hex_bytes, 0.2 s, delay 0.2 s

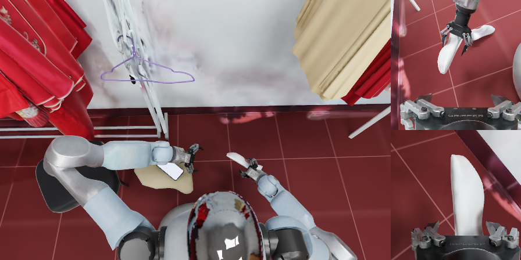R 292 1315 338, -19 80 57, 58 -38 72, 84. L 32 1116 307, 59 80 12, -22 30 -93, 103. Camera 1631, 0 92 39, 100 0 0

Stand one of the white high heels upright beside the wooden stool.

8A08377AB7B082278D96E89974B9007D88018B300A
